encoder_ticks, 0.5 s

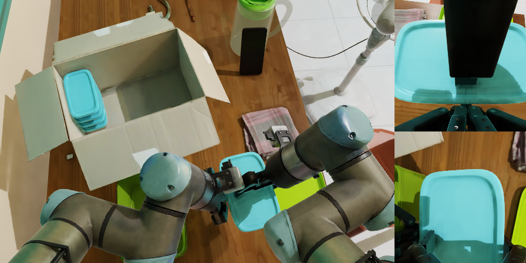R joints -69 -68 -142 -55 113 196, 297 -177 141, -5 39 -92, 11 -91 -40, 84. L joints -113 -84 -135 -39 70 -122, 287 -110 125, 4 -39 -92, -99 -12 1, 0. Camera 119 -26 901, 41 -5 -91, -12 -99 0
1262,1270,437,1426,3337,4274,84,760,1089,508,1608,2845,662,0

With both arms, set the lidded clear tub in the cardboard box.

1291,1213,625,1286,3339,4244,83,842,1162,614,1424,2835,686,0
